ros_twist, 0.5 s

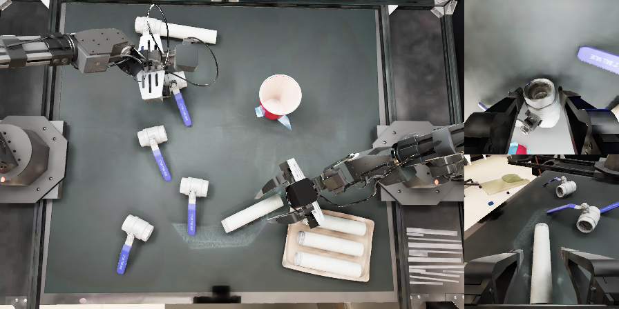R -114 -97 65, -38 78 -50, 90 44 0, 51. L 189 140 28, 1 -27 -96, 100 8 -1, 44. Camera -116 6 863, 15 -3 -99, 0 -100 4

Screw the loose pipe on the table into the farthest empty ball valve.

right_twist: {linear: {x: 0.000, y: 0.000, z: 0.000}, angular: {x: 0.00, y: 0.00, z: 0.00}}
right_gripper: {position: 0.052}
left_twist: {linear: {x: -0.001, y: 0.001, z: -0.004}, angular: {x: 0.00, y: 0.00, z: 0.00}}
left_gripper: {position: 0.000}
